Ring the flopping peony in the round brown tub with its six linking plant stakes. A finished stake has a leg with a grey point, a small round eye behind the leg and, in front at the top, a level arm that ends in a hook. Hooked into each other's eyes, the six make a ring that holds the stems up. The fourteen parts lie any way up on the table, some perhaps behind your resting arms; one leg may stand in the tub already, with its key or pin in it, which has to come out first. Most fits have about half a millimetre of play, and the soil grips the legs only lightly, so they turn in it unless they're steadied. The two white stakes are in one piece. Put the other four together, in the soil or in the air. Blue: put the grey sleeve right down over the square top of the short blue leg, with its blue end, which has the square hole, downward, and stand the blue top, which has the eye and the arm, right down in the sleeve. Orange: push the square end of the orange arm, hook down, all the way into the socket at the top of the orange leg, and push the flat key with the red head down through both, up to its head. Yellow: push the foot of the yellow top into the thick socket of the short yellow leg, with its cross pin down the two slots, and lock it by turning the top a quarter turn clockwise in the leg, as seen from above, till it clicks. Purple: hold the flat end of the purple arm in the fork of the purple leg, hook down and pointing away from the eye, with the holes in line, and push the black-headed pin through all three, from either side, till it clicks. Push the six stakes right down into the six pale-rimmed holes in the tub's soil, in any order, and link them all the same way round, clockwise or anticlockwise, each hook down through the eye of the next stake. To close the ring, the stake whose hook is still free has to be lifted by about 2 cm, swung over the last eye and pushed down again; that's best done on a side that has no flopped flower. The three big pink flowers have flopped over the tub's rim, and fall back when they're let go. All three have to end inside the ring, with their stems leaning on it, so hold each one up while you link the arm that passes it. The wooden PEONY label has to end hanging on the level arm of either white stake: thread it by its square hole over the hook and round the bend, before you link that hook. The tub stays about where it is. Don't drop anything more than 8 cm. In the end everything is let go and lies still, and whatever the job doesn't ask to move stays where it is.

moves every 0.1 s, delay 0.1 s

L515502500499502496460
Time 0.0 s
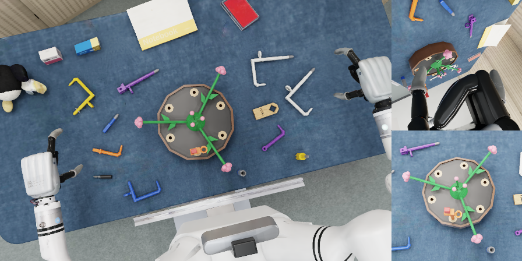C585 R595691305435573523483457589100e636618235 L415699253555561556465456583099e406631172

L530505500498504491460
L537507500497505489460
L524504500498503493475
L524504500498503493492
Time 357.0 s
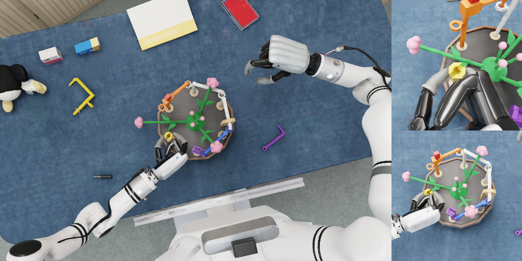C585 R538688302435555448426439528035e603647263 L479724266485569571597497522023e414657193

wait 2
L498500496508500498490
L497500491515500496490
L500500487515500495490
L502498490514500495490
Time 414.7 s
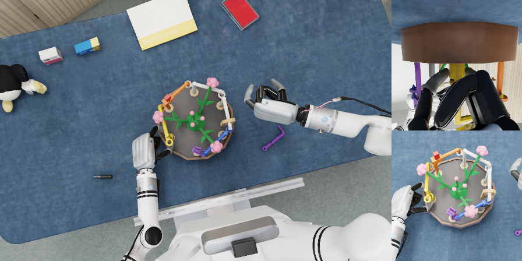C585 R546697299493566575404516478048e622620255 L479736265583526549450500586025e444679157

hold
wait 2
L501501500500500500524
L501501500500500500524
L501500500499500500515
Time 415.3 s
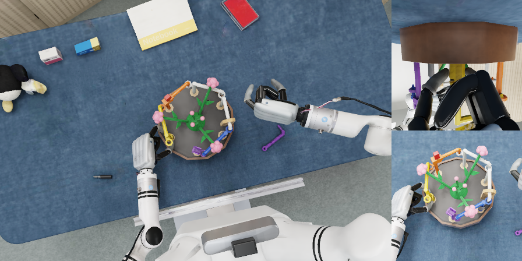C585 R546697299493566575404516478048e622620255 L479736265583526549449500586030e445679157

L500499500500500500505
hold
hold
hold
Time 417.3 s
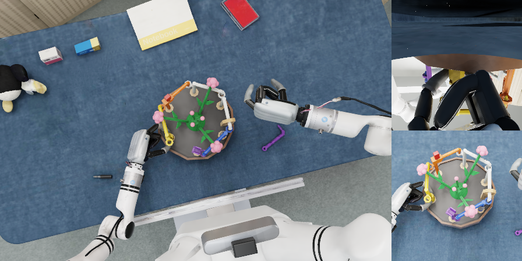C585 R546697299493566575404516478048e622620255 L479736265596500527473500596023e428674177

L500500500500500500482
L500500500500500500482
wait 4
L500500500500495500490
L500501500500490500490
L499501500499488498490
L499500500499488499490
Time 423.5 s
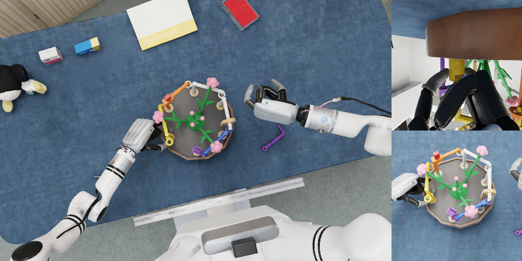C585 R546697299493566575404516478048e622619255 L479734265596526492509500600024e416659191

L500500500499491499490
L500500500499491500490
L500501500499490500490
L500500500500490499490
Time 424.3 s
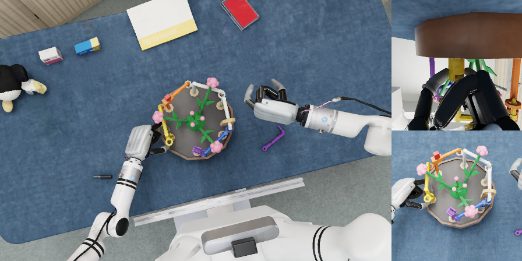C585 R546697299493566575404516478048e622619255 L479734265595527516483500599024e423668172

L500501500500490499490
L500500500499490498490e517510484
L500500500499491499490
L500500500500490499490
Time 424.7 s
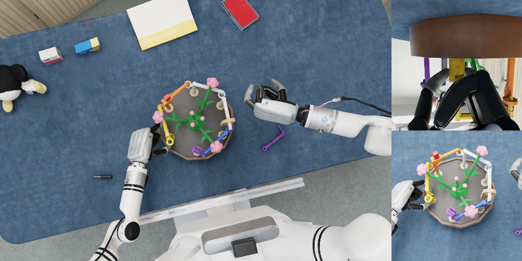C585 R546697299493566575404516478048e622619255 L479734265592527529470500595024e430673164

L500500500500500500490
L500500500500500500490
hold
hold
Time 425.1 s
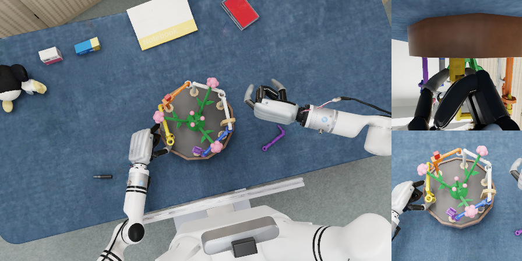C585 R546697299493566575404516478048e622619255 L479734265591527532467500594023e433674162

hold
hold
R500500500500500500473 L500500500500500500524
R500500500500500500473 L500500500500500500524
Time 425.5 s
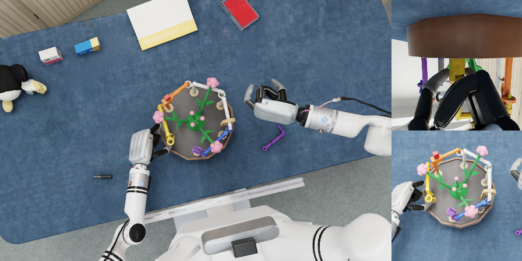C585 R546697299493566575404516478043e622619255 L479734265591527533466500594023e433674161

R500500500500500500490 L500500500500500500515
L500500500500500500505
hold
hold
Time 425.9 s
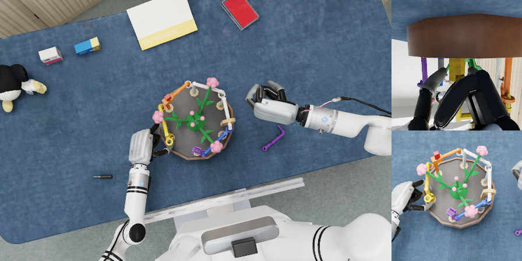C585 R546697299493566575404516478024e622620255 L479734265590527533466500594035e433674161

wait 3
R507511492496508502500 L495496498
R513521483493515505500 L491492496
R515528477490518506500 L481486494
R514527478491518506500 L474481493
R512524481492516506500 L468481496501500503500
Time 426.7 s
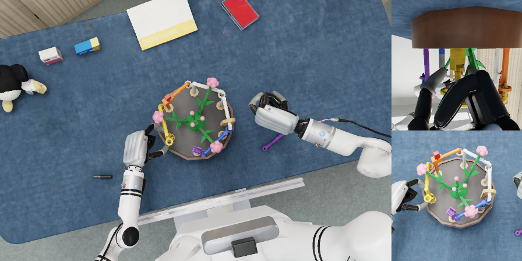C585 R552705293504572570400509496024e627629249 L474730264591526533466500594035e429670159

R511521483492514505500 L468483498502501504500
R508515487494511505500 L472484500502501503500
R508516486495511505500 L472484501503501504500
R510518485495513504500 L471482502503501504500
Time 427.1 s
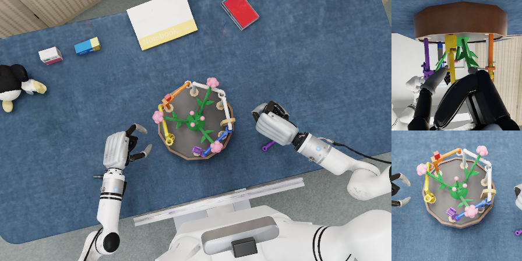C585 R556713287511578561401503514024e631639241 L462723263590528534466497594035e422661158

R510518486494512504500e500521486 L472484501502501505500
R509516486494512505500e499520487 L472483501502501505500
R510517486494513505500 L470482502503501504500
R509518486494512504500 L471483502503500504500
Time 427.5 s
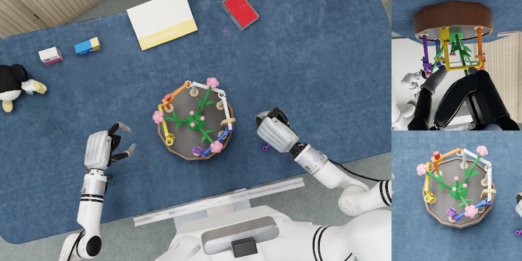C585 R560720281517583553405499531024e631649234 L450716263589532534467492594035e416652159

R511520484494513504500 L484492501501500503500
R514523481493516505500 L496498500e496494504
R515526479492518506500
R514525479492518506500
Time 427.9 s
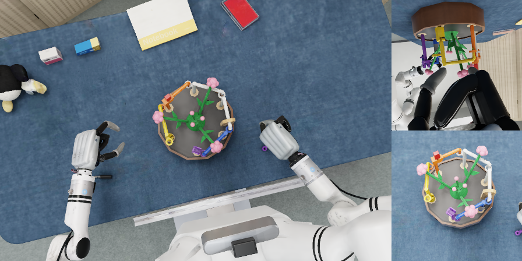C585 R566729274521589541414497550024e631657224 L445713263588533534467490594035e413647160

R513523481493516505500
R511519484494514505500
R509516487495511504500
R505509492497506502500
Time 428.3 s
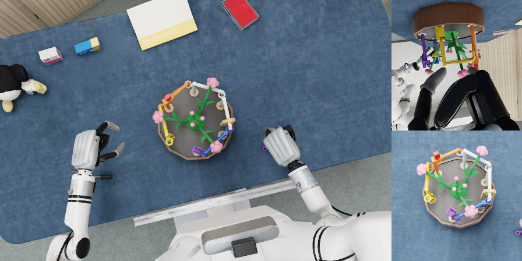C585 R571738267522594527427497568024e628664214 L445713263588533534467490594035e413647160

R504507494498505501500
R505508494498506502500
R505508494498506502500
R504506495498505501500
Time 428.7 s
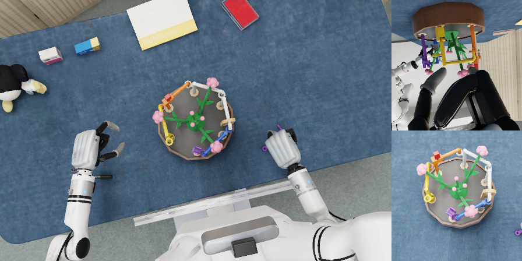C585 R573741265522595522432498574024e626667211 L445713263588534534467490594035e413647160

R503505495498504501500
R503505496498504501500e497504500
R503505496499504502500e496504500
R502505496499504502500
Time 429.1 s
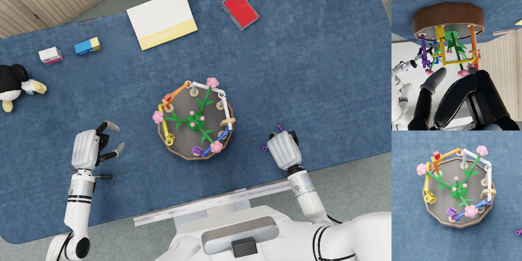C585 R574743263521596518437499577024e625668209 L445713263588534534467490594035e413647160

R501503498
hold
hold
hold
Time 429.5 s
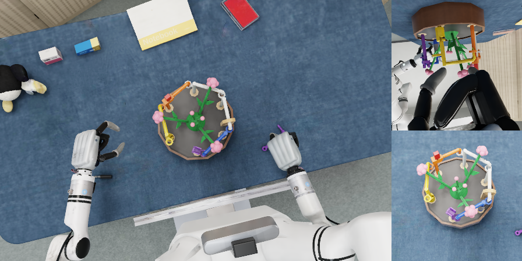C585 R575744262520596517439499579024e624669209 L445713263588534534467490594035e413647160

hold
R496503502
R491505503
R489505503
R490504503
R492504502
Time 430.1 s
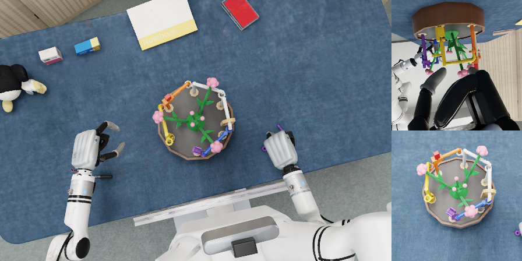C585 R572746263521596517439499580024e622671209 L445713263588534534467490594035e413647160

R492504502
R492504502
R492503503
R494502502
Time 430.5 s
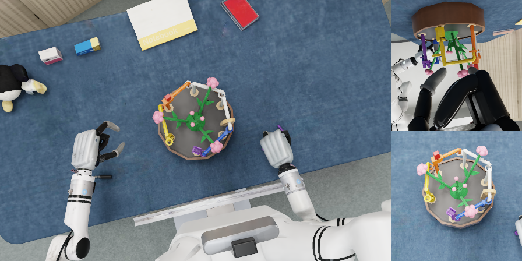C585 R569747264521596517439499580024e620673209 L445713263588534534467490594035e413647160

R497501500
hold
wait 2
R497502499
R496505497
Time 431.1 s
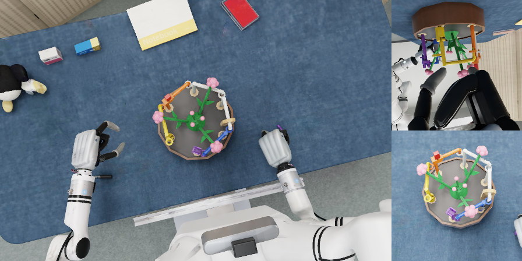C585 R569748264521596517439499580024e619674209 L445713263588534534467490594035e413647160

R496505497
R496505497
R496505497
R497504497
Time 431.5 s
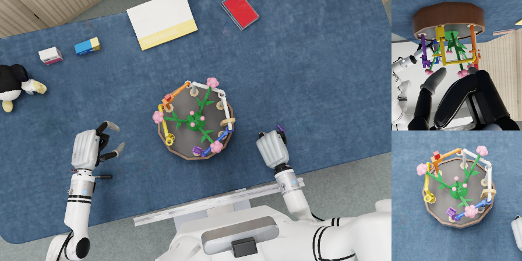C585 R567750263521596517439499579024e618675208 L445713263588534534467490594036e413647160

R498503498
R498503499
R498502499
R498502498
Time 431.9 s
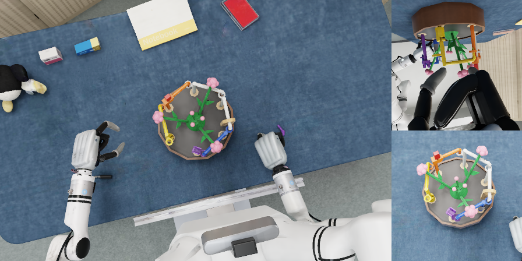C585 R566751263521596517439499579024e616676208 L445713263588534534467490594036e413647160

R500500500
hold
hold
hold
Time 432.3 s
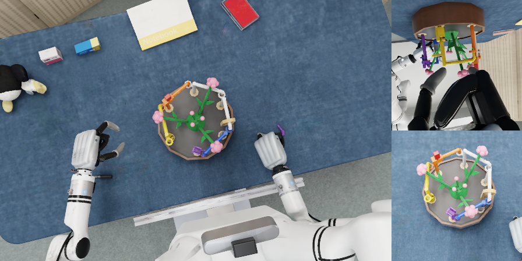C585 R566751262521596517439499579024e616676208 L445713263588534534467490594036e413647160

hold
R500503500501500500478
R500506500501500500478
R500505500
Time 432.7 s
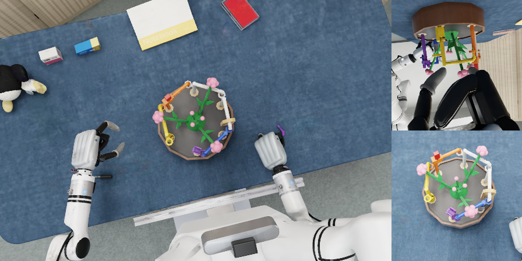C585 R566752263520596518439498579008e616677208 L445713263588534534467490594036e413647160

R500504499
R500503498
R500503497
R500503497
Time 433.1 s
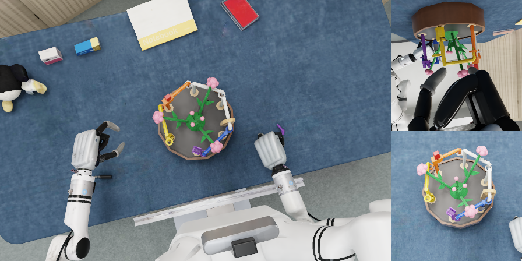C585 R566752263520596519439497579008e615677208 L445713263588534534467490594036e413647160

R500503497
R500503498
R500503498
R500503498
R500503497
R500503498
R500491498
R500480498
R500472500
R501472500
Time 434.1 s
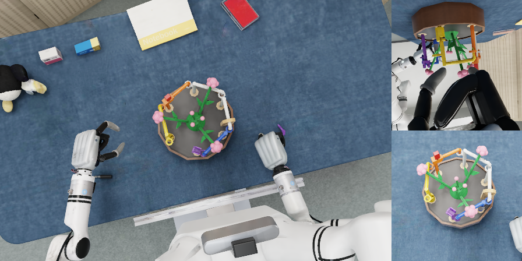C585 R565747263521596518439499579008e618675208 L445713263588534534467490594036e413647160

R502483500
R502494500
hold
hold
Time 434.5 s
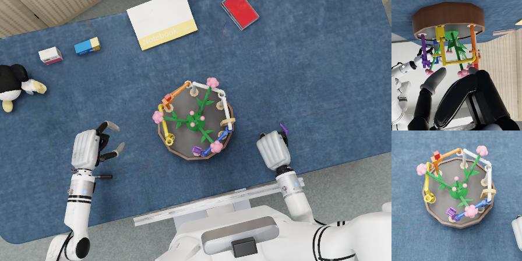C585 R566741262520596518439499579008e620673208 L445713263588534534467490594036e413647160

hold
hold
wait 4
R501484517502493502497 L503487512500507505484
R501467533504486505497 L506475524500513510484
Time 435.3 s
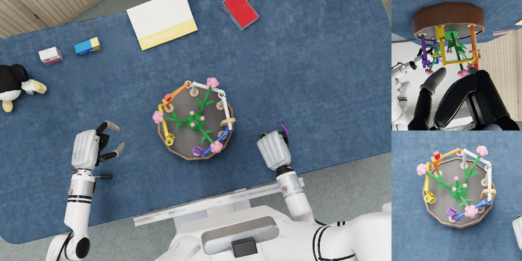C585 R566740263519596518438498578008e622671209 L445713264588535533469490595035e412646162

R490459538508485504497 L508467531501515511494
R477461532509486502497 L509470528500515511500
R467462528509486503497 L509469527500516512500
R467462528509487503497 L510469526500516512500
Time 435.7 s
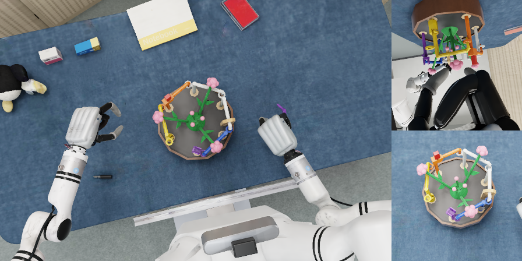C585 R560725277509595531424487564008e628661223 L448700275587548514491487599025e406634174

R464463525510487501497 L511470524501515513500
R463463524510487499497 L513472522501514514500
R461464521511487497497e489489535 L514473519502513515500
R460464520512487496497e485489536 L515472517502513515500
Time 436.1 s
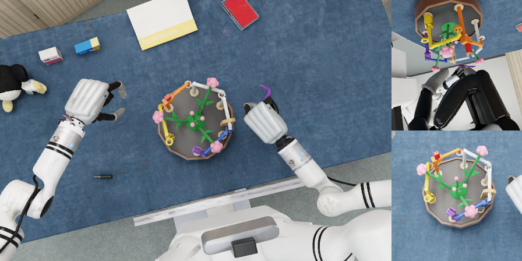C585 R546709287502589546414479546008e627657235 L453688285578563498514486598025e406618188

R464470515510489496497 L516476512501511512500
R470475512509491495497 L513481510502509511500
R472479510508492495497 L511484508501508510500
R481487507504495498497 L508489505501505506500
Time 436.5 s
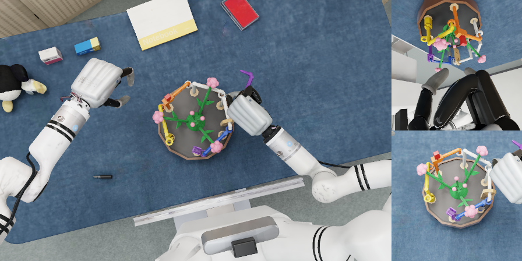C585 R532697293501581559407479530008e622653246 L459678290566575489530488594025e410606196

R475483509506493496497 L510485507502507509500
R464474513511490493497 L516479510502510513500
R455469513513488492497 L520470514504513515500
R455473512513489491497 L519472513503513515500
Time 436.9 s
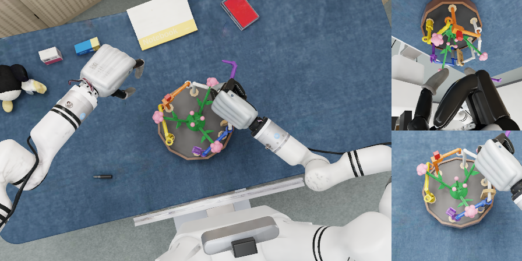C585 R520688298500572569403484516008e615648255 L465671294553583483543491590025e416596202

R460478510511491492497 L516475512503512514500
R465482508510492493497 L515478510503511513500
R471485507509493494497 L513482508502509511500
R471485507509494494497 L513482508502509511500
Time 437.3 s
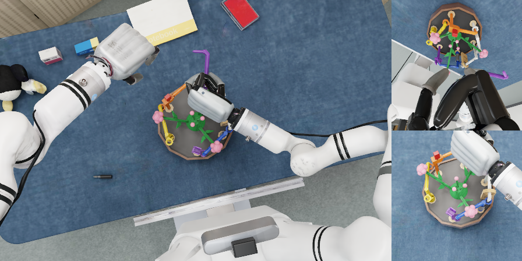C585 R505680302498560580400494502008e605642264 L471661298535591479557497582025e428584208

R468485507509494493497 L513482509502509511500
R470486506508494493497 L513483508502508510500
R470486506509494493497 L513490507500508511500
R470486506509494493497 L513496507499507511500
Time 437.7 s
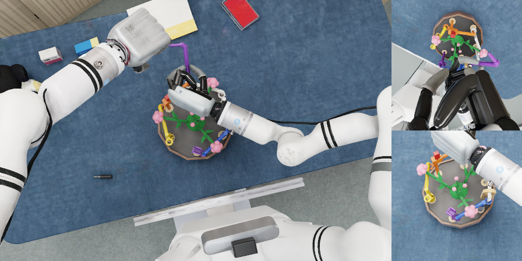C585 R493674305497549587400504494008e596636269 L476654302519596478565504576025e437578212

R472487505508494494497 L512498507499507510500
R483492504505496497497 L508500504499504507500
R494497502 L508505505498504509500
L510509506496504511500
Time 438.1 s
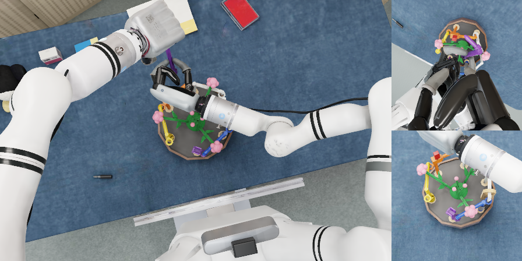C585 R485670306494541591401512488008e589631272 L480653305505597476570514571025e446577217

L512510506496505511500
L509509504497504509500
L506508503498503507500
L505507503498502506500e523502508
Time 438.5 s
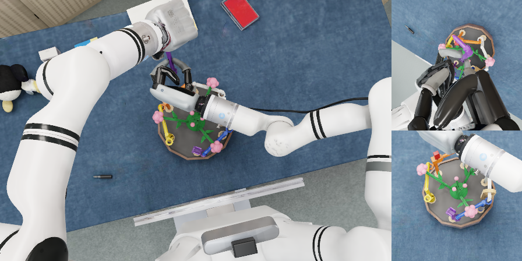C585 R485670306494541591401512488008e589631272 L484655307491595472570526566025e456578222

L505506502498502506500e524502508
L506506502497502505500
L506506502497502505500
L503505501498501504500
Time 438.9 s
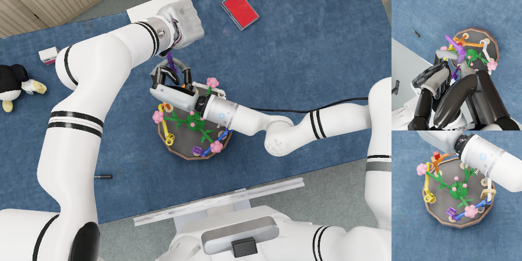C585 R484670306494541591401512488008e589631272 L486657309483594469570534563025e463579225

L502503500
hold
hold
hold
